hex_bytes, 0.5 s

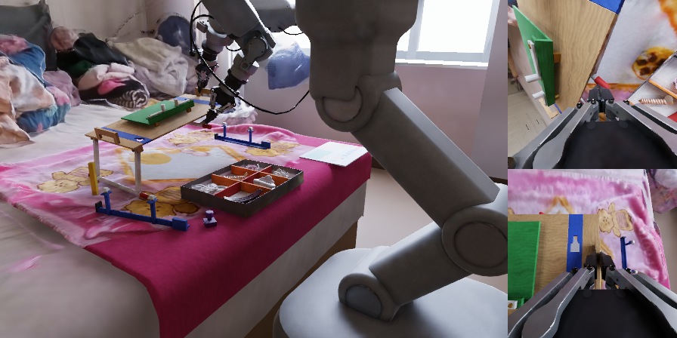R -195 217 1491, -30 85 43, 61 -18 77, 9. L -153 289 1272, -57 82 10, 82 57 -1, 0. Camera 466, 0 33 94, 100 0 0

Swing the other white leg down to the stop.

802806800800800800FFF93EA969E5644A46855FFF
